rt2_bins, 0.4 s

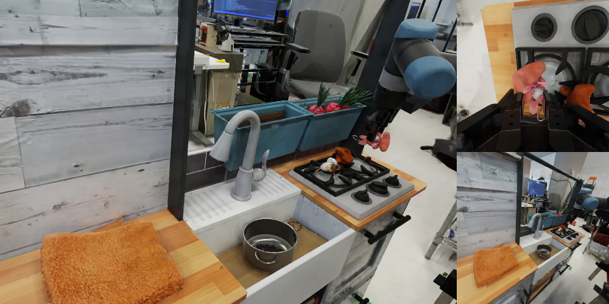R 686 -449 128, 15 -28 -95, 0 96 -28, 23. Camera 297 380 411, 69 -57 -44, -57 -81 14

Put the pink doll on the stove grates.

0 128 128 113 128 128 128 241
